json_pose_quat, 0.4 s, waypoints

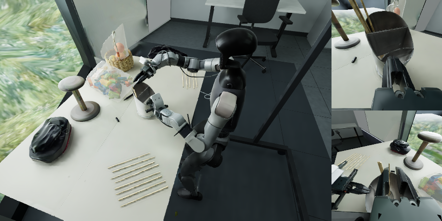R 433 20 219, 48 82 -30, 87 -50 3, 14. L 357 41 117, 76 -60 -22, -62 -79 1, 0. Camera 77 655 757, 21 -66 -72, -95 -30 0
{"right": {"position": [0.433, 0.020, 0.219], "rotation": [0.285, -0.694, -0.411, -0.518], "gripper": 0.014}, "left": {"position": [0.357, 0.041, 0.117], "rotation": [0.206, 0.740, -0.255, 0.588], "gripper": 0.000}}

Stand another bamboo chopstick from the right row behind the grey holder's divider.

{"right": {"position": [0.385, -0.082, 0.222], "rotation": [0.145, -0.737, -0.537, -0.384]}, "left": {"position": [0.356, 0.042, 0.112], "rotation": [0.203, 0.749, -0.254, 0.577]}}
